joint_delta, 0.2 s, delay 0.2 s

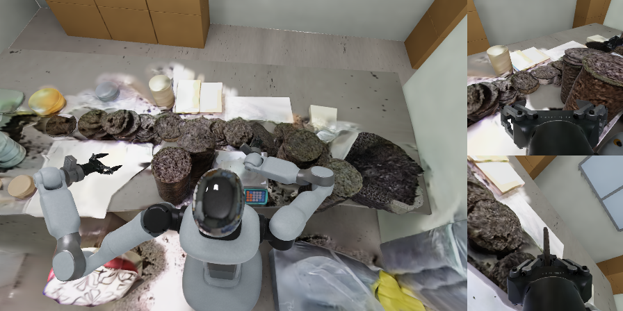R joints -2 56 -70 96 66 -40 58, 640 -132 239, 87 -9 -48, 33 -61 72, 10. L joints 136 -39 -112 -92 -39 23 77, 299 573 426, 68 -42 -60, -51 -86 1, 102. Camera -192 -43 1540, 46 3 -89, 11 -99 2

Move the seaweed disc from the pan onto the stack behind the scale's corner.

R554649437342719488598498
